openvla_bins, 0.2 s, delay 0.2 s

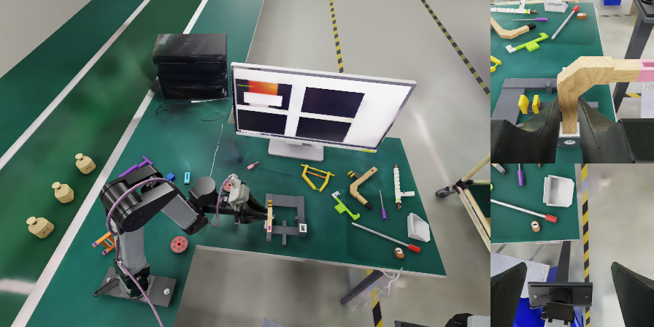R 601 81 619, 8 16 98, 98 15 -10, 87. L 63 151 822, 100 8 -6, -10 80 -59, 18. Camera 869, 0 -61 -79

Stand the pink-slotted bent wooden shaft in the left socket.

128 128 128 128 128 128 255 128 131 131 128 128 128 0
